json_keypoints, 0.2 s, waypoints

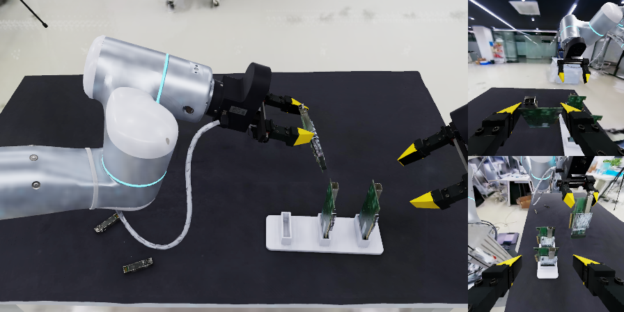R 496 -284 190, 7 70 -71, 99 -10 0, 83. L 625 -118 207, -1 -93 -37, -100 1 0, 63. Camera 110 12 696, 67 0 -74, -4 -100 -3
{"right": {"points": [486.9, -368.7, 274.8, 444.3, -279.0, 189.9, 547.1, -289.7, 189.9]}, "left": {"points": [626.8, -6.2, 251.2, 583.9, -117.1, 206.7, 666.7, -118.0, 206.3]}}

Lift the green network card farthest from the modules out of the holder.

{"right": {"points": [485.4, -366.9, 272.8, 441.7, -277.2, 188.1, 545.8, -287.9, 187.7]}, "left": {"points": [624.9, -7.3, 250.2, 589.6, -118.1, 205.7, 656.5, -119.1, 205.2]}}
